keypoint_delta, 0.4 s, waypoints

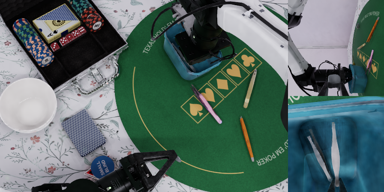R 163 841 427, 2 100 3, 91 -3 42, 6. L 84 742 172, 86 0 50, 0 100 0, 17. Camera 879, 5 93 36, 100 -5 0

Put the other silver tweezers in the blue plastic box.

R501510499495502498519499508 L500500500500496500500505500
